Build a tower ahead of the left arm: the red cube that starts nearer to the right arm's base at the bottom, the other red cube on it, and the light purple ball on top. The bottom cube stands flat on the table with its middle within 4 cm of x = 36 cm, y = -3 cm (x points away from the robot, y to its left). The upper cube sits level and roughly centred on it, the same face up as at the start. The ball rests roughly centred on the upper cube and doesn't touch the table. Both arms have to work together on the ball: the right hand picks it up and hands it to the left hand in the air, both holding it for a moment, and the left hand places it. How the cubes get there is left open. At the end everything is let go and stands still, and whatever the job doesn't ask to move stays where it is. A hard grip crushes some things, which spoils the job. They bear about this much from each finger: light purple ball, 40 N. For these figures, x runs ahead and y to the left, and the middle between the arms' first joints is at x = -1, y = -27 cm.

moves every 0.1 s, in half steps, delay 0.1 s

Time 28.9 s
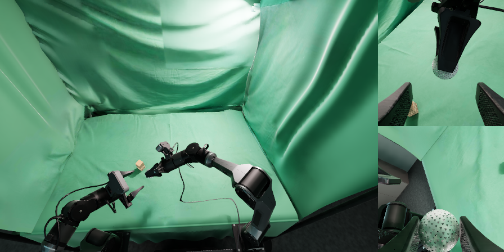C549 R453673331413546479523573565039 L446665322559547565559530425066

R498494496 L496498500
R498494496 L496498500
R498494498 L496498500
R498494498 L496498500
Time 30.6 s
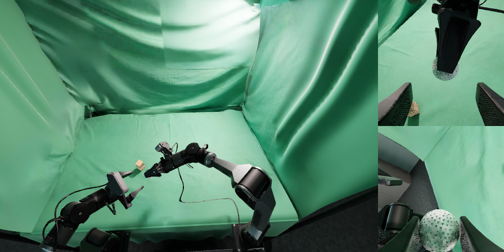C549 R453673330413544479522574564039 L446664322559546567560531426066

L533528538
L533528540
L529524536
L520516524
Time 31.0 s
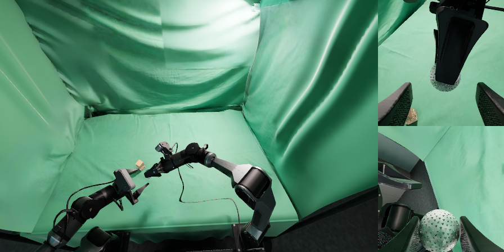C549 R453673330413544479522574564039 L450668327559546567560531426066

L517514519498500500495
L517514517498500500495
L517516515
L517514513
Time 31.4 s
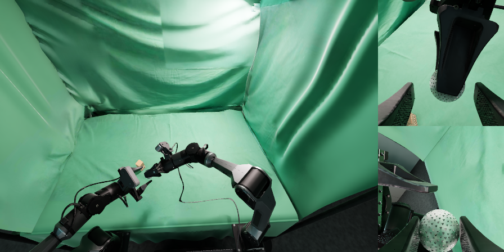C549 R453673330413544479522574564039 L452670330558546567560531426062

L515512513
L515512513
L515512513
L513510511
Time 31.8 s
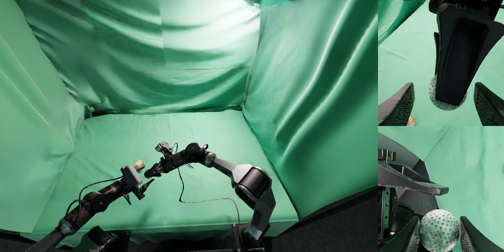C549 R453673330413544479522574564039 L454672332558546567560531427062

L510508507498502498495
L508506503498502500495
L506506502498502500492
L504506502496500500492
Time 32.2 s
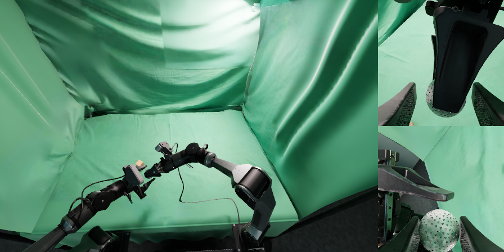C549 R453673330413544479522574564039 L455672332559545567560531426056

L502506502498500500492
L502504502498500500492
L502502502500500500492
L500502502500500500492
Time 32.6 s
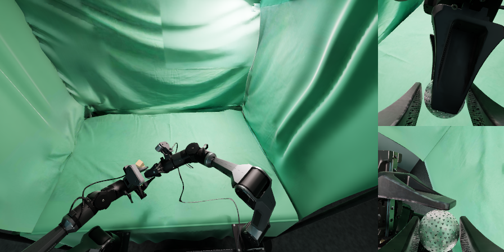C549 R453673330413544479522574564039 L456673333560546566559530425044

L500500500500500500492
L500500500500500500492
L500500500500500500492
L500500500500500500495
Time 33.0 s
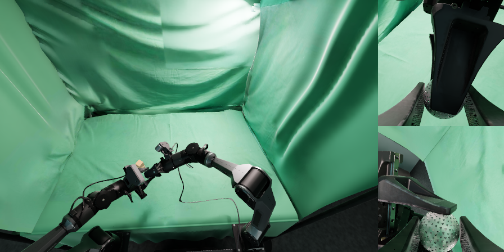C549 R453673330413544479522574564039 L456673333560546566559530425039

L500500500500500500495
L500500500500500500506
hold
hold
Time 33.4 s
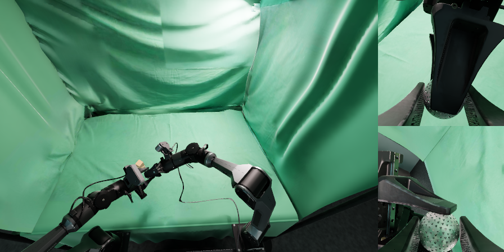C549 R453673330413544479522574564039 L456673333560546566559530425039

hold
R500500500500500500527
R500500500500500500527
R500500500500500500515
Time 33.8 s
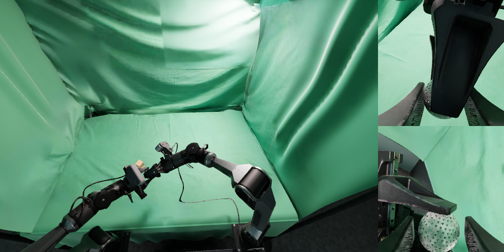C549 R453673330413544479522574564057 L456673333560546566559530425039

hold
hold
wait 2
R508496501 L487510511
R518490503 L474520520
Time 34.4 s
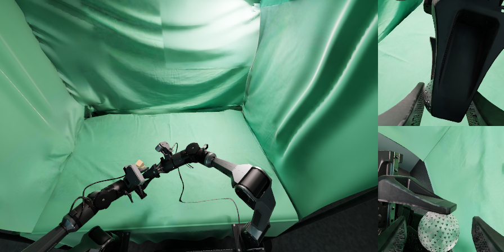C549 R453673330413544478522574564065 L455673333559546566560530426039

R528484506 L462532529490494505500
R535478511 L460538531476488504500
R543476511 L458542533466482506500
R547476511 L455538535463482507500
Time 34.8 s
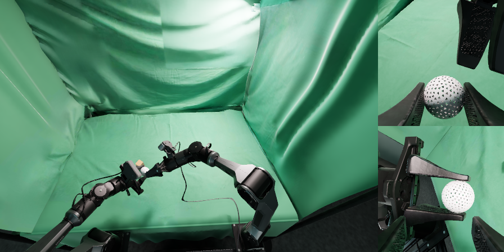C549 R456671331413544478521574563065 L448679339553553566565525428039

R549476512 L453536535463480507500
R549476512 L451538535463480507500
R549476512 L451538535463478509500
R549478510 L451536537463478509500
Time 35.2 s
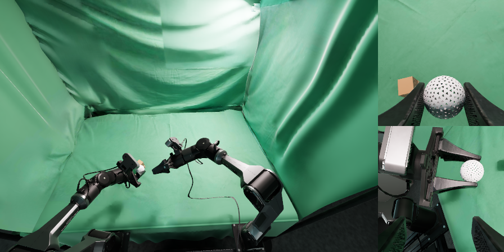C549 R464667332413544478521574563065 L440687345542569559573513433039

R549478510 L453534535463478507500
R545480509 L458532531467482508500
R536484507 L464524524473486506500
R530488506 L473518518480490505500
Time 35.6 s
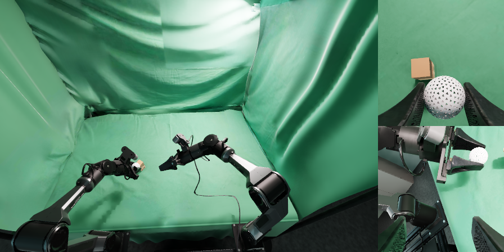C549 R471663334413543478521574563065 L432694351531582548581504441039

R524490506 L477514514484492503500
R520492503 L481510513488494503500
R518492503 L485508511492496503500
R516492503 L487506509492498503500
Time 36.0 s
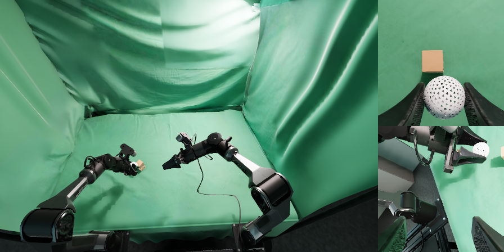C549 R474662335413543478521575563065 L428697354527586542584500446039

R516494505 L487504509492498501500
R514494505 L487504509492498501500
R514494505 L487504507494498502500
R512494503 L492502505
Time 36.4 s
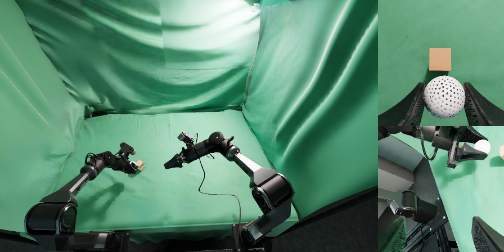C549 R475661335413543477521575563065 L426699355525588539585499448039

R508494503 L496498504
R506496502 L500496502
R506496502 L500494500
R506496502 L500494500
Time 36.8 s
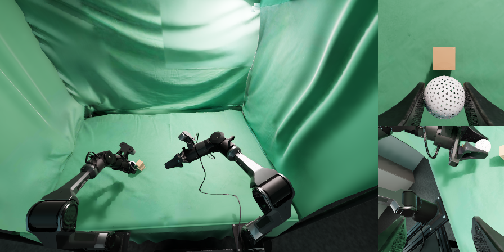C549 R476661335413543477521575563065 L425699356525589539586499448039

R506496502 L500494500
R504498502 L500494500
hold
hold
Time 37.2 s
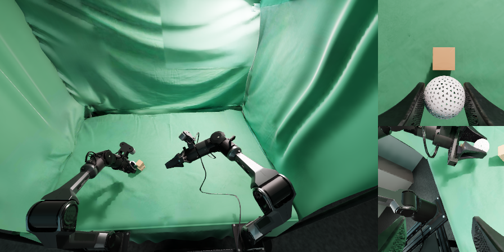C549 R477661335413544478521574563065 L425699356525589538585499448039

hold
hold
L511504517
L520508531
L522508534
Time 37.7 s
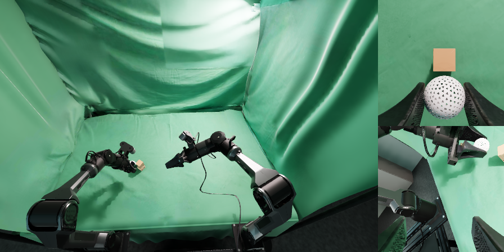C549 R477661335413544478522574563065 L426699357525589538585499448039

L522508532
L520508529
L518508529
L516506525
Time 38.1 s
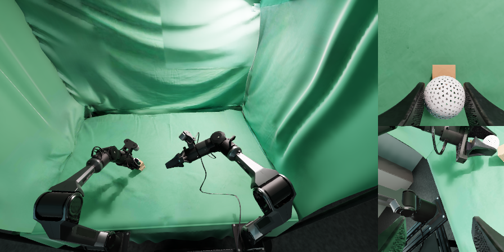C549 R477661335413544478522574563065 L428700361525589537585498448039

L513504519
L509508513
L507514509
L506514506
